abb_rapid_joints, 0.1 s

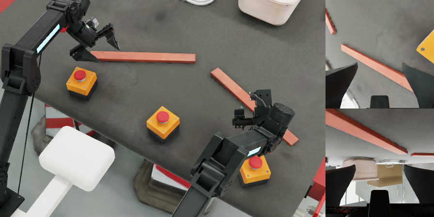R joints -9 143 104 4 -37 -24, 632 -241 80, 72 49 -49, -57 82 -1, 84. L joints 11 146 139 -66 30 -32, 557 260 117, 32 -46 -83, -53 64 -56, 83. Camera -297 -466 1350, 50 30 -81, 52 -86 0
T_ROB_R: MoveAbsJ [-9.0,142.8,103.7,4.2,-37.5,-24.2], vmax, fine, tool0;
T_ROB_R: g_MoveTo 83.6;
T_ROB_L: MoveAbsJ [10.9,145.7,139.1,-66.1,30.4,-32.4], vmax, fine, tool0;
T_ROB_L: g_MoveTo 83.1;

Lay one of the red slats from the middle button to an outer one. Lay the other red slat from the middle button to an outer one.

T_ROB_R: MoveAbsJ [-8.1,146.9,110.1,0.9,-35.7,-23.4], vmax, fine, tool0;
T_ROB_R: g_MoveTo 83.8;
T_ROB_L: MoveAbsJ [9.5,148.2,141.6,-61.0,28.3,-24.8], vmax, fine, tool0;
T_ROB_L: g_MoveTo 83.8;
